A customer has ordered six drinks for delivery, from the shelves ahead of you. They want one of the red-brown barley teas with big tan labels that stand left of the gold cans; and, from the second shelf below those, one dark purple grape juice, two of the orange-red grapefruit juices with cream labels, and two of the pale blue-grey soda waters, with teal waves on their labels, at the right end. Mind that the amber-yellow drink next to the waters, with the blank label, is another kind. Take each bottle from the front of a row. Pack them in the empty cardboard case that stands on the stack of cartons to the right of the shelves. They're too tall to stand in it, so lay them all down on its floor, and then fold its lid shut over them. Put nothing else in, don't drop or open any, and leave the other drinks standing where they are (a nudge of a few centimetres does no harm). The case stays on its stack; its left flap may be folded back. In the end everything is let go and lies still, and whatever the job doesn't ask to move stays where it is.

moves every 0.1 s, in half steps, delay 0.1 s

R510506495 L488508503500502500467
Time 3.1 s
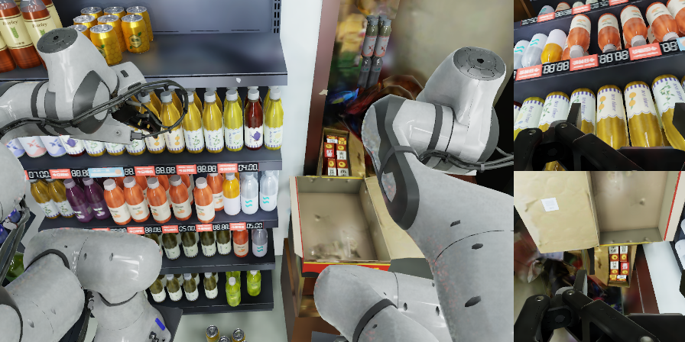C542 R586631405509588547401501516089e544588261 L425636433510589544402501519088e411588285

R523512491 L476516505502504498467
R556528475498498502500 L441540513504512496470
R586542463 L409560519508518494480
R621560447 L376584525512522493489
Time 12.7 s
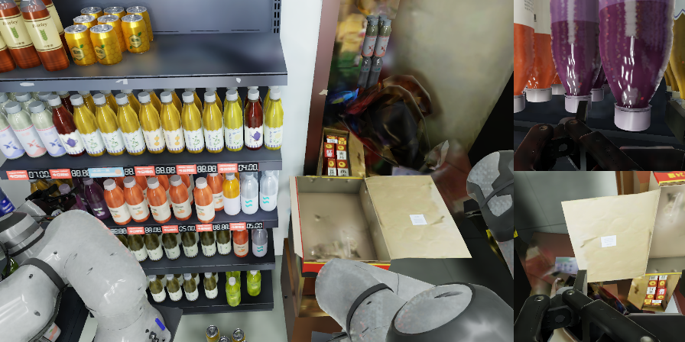C542 R635658381506588547401499514089e548582267 L339710461523520595403500523077e353651300

hold
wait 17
L496508500496490502500
L494516500494482502500
L494534502490468501500
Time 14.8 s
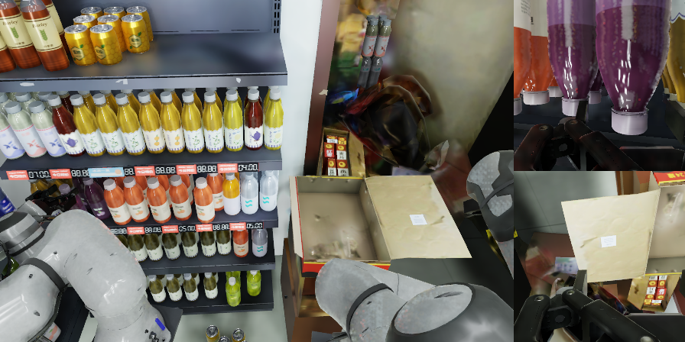C542 R635658381506588547401499514089e548582267 L338711461520522595402500521077e353652301

L498546504488458501500
L504564504482462501500
L510574507480468499500
L508578508480476499500
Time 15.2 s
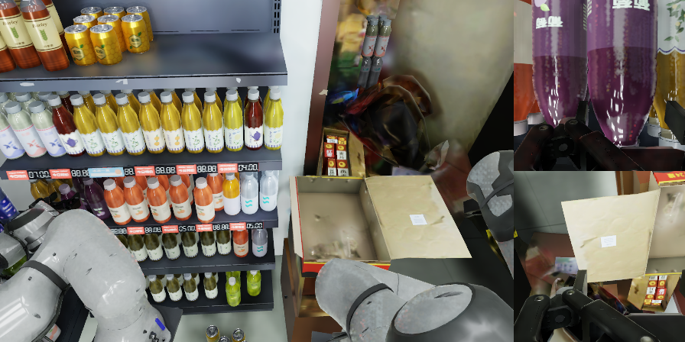C542 R635658381506588547401499514089e548582267 L336720461503531595400500503077e352659304

L502578506478482499500
L496562504482486499500e479510545
L490548503486490501500
L488524501492492500500
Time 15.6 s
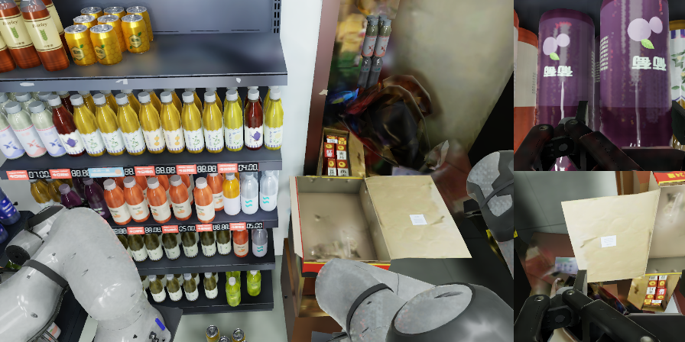C542 R635658381506588547401499514089e548582267 L338732462495542591400500494077e350664310

L488508499496494500500
L490496499
L490492499
L492492500500498498460
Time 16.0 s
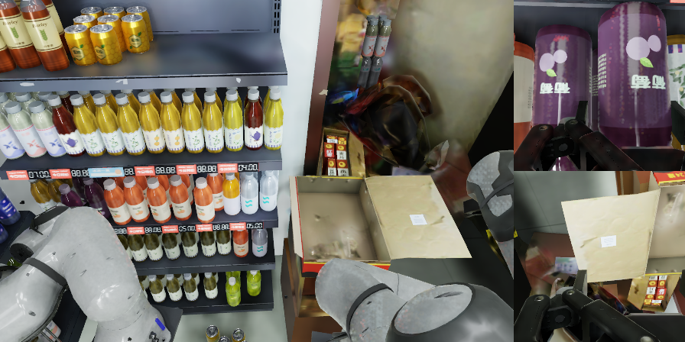C542 R635658381506588547401499514089e548582267 L338735462493544589400500493077e349665313

L492492500500498498460
L494494498500498498460
L496496498500500500460
L500498498500500500460
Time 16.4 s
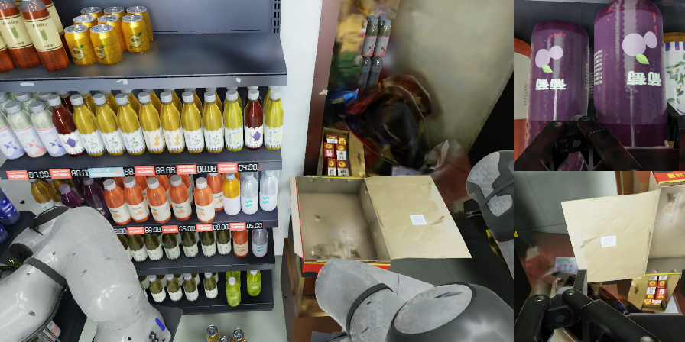C542 R635658381506588547401499514089e548582267 L337734462492544590400500492060e349664313

L500498498500500500460
L500498496500500500460
hold
hold
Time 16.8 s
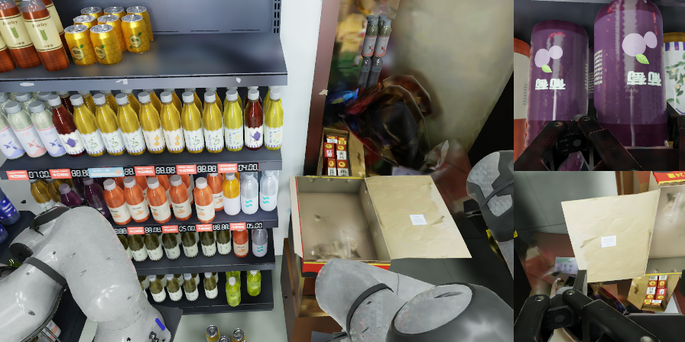C542 R635658381506588547401499514089e548582267 L336734462492544590400500491060e349664313

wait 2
L502486494
L503474490
L508468464
L513460443498502500490e511440449
L539456420492506496490e509398442
L562454406485510491490
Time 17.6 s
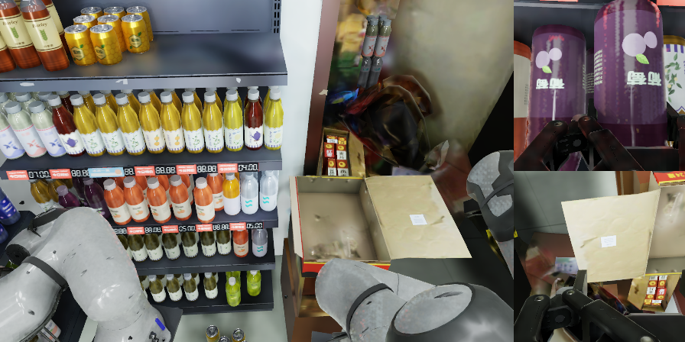C542 R635658381506588547401499514089e548582267 L336733458492546589400500491060e349659311

L610454408467522484490
L649454415453532477490
L683456419437542476490
L695456421427548478490
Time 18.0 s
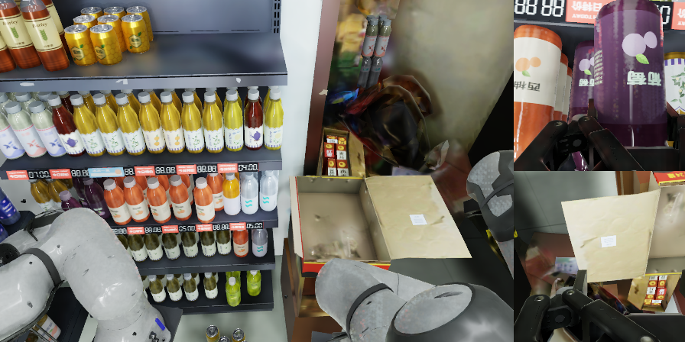C542 R635658381506588547401499514089e548582267 L349729446502556583400508497060e349638309

L697464416419550485490
L680474401414548497490
L659484387409544513490
L639494378408540525490
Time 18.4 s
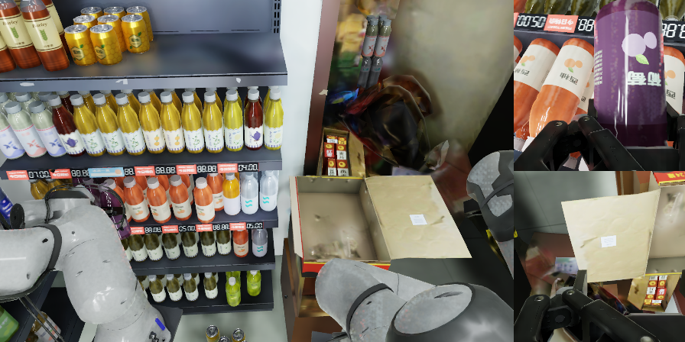C542 R635658381506588547401499514089e548582267 L391721441537573557407533519060e358597331

L621504383414532533490
L611516390418524539490
L602528406427512542490
L612530429438502538490
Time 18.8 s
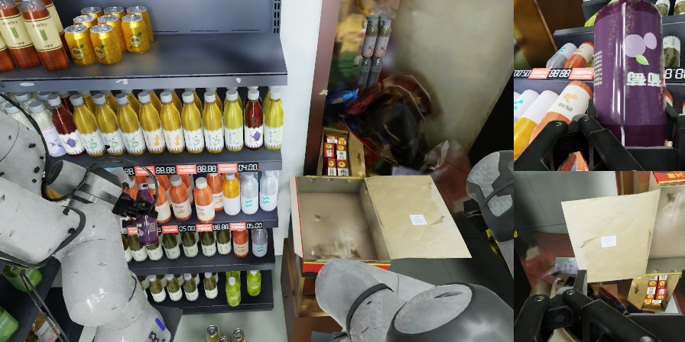C542 R635658381506588547401499514089e548582267 L417719429537590522408533520059e388571352

L641524458448490529490
L667516484459480522490
L682504503469472516490
L691496515477466513490
